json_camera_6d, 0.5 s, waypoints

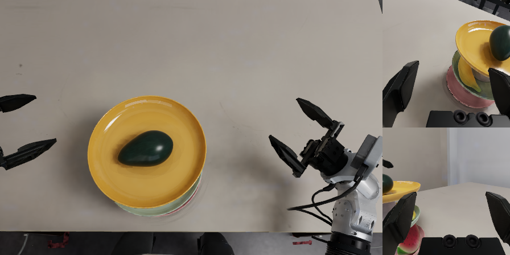R 161 -11 506, -74 -67 -11, 62 -73 31, 81. L -236 -12 473, 82 -35 45, 52 78 -34, 81. Camera 685, 0 -37 -93
{"right": {"position": [0.161, -0.011, 0.506], "rotation": [0.284, -0.159, -0.946, 0.615, -0.726, 0.307], "gripper": 0.081}, "left": {"position": [-0.236, -0.012, 0.473], "rotation": [0.234, -0.513, -0.826, 0.523, 0.783, -0.337], "gripper": 0.081}}

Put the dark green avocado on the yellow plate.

{"right": {"position": [0.161, -0.011, 0.506], "rotation": [0.281, -0.159, -0.946, 0.615, -0.727, 0.305], "gripper": 0.082}, "left": {"position": [-0.237, -0.012, 0.472], "rotation": [0.233, -0.508, -0.829, 0.527, 0.783, -0.331], "gripper": 0.081}}
